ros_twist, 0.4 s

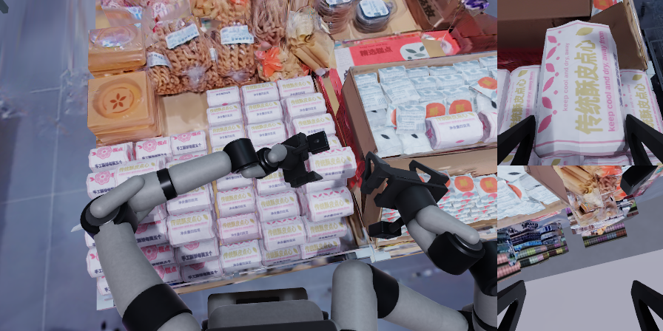R 278 -254 512, 92 0 -39, 13 95 29, 89. L 392 -163 283, 8 -76 -65, -100 -8 -4, 76. Camera 13 20 1103, 43 -1 -90, -7 -100 -2

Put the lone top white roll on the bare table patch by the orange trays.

right_twist: {linear: {x: 0.000, y: 0.000, z: 0.000}, angular: {x: 0.00, y: 0.00, z: 0.00}}
right_gripper: {position: 0.089}
left_twist: {linear: {x: 0.003, y: 0.005, z: -0.001}, angular: {x: 0.00, y: 0.00, z: 0.01}}
left_gripper: {position: 0.035}
